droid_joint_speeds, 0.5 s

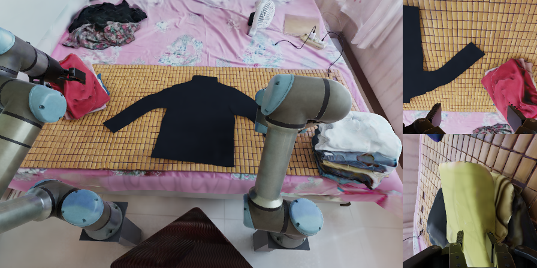R joints 83 -57 120 -191 -126 -48, 610 -481 73, 41 -65 -64, -29 58 -77, 33. L joints 73 -126 111 -105 -82 -16, 380 447 434, 50 2 -87, -4 100 0, 88. Camera -191 -38 992, 55 2 -84, 4 -100 0

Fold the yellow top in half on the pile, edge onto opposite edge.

[-0.10, -0.61, -0.23, 1.26, 0.45, 0.13, 0.62, 0.00, 0.00, 0.00, 0.00, 0.00, 0.00, 0.00]
